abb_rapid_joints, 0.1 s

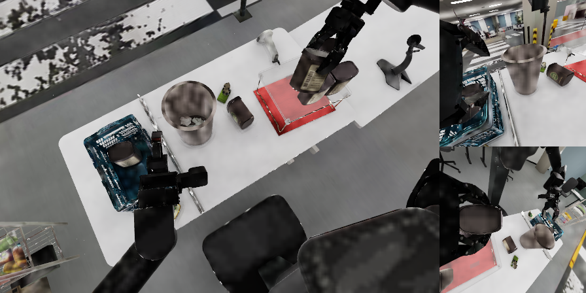R joints 55 -117 -42 -76 -61 24 88, 424 -361 364, -23 64 -74, 84 -26 -48, 65. L joints -46 59 -77 -130 -41 45 -39, 508 146 232, 72 -24 -65, -55 37 -75, 96. Camera 208 104 956, 25 -16 -95, -54 -84 0
T_ROB_R: MoveAbsJ [55.3,-117.3,-42.5,-75.8,-60.7,24.2,88.1], vmax, fine, tool0;
T_ROB_R: g_MoveTo 65.1;
T_ROB_L: MoveAbsJ [-46.1,59.5,-76.7,-129.6,-40.8,45.4,-38.8], vmax, fine, tool0;
T_ROB_L: g_MoveTo 96.4;

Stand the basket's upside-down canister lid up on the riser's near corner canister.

T_ROB_R: MoveAbsJ [52.3,-114.4,-41.4,-76.8,-56.0,21.9,88.1], vmax, fine, tool0;
T_ROB_R: g_MoveTo 49.6;
T_ROB_L: MoveAbsJ [-49.2,57.4,-76.3,-125.5,-39.3,45.6,-45.2], vmax, fine, tool0;
T_ROB_L: g_MoveTo 96.6;
